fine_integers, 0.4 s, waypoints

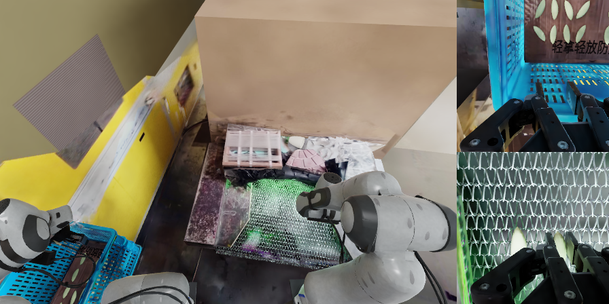R 345 -357 31, -8 1 -100, 19 98 -1, 18. L 187 626 253, 4 -9 -99, 18 98 -9, 31. Camera -77 33 1129, 62 1 -79, -2 -100 -3
34469,-35742,3076,-2965,-30435,-40,1818,18729,62632,25309,2814,30788,-1405,3136

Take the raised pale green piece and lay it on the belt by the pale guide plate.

34435,-35914,1970,-2914,-30415,-259,12,15833,66403,21315,2843,30784,-1236,3152
